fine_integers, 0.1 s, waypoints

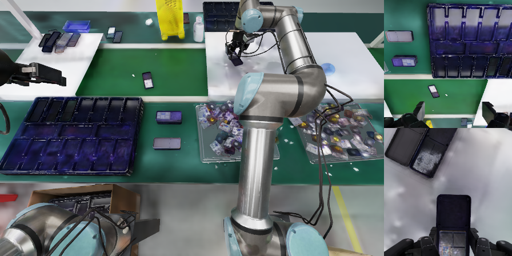R 863 -234 113, -1 0 -100, -34 94 1, 52. L 374 370 436, 49 1 -87, -1 100 0, 88. Camera 77 2 762, 46 0 -89, 0 -100 0
86306,-23405,11255,5393,-30904,-73,5200,37449,36982,43551,-132,26260,68,8758

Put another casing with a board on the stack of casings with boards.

78995,-15958,13738,9331,-29996,-50,1210,37449,36983,43555,-133,26259,67,8760
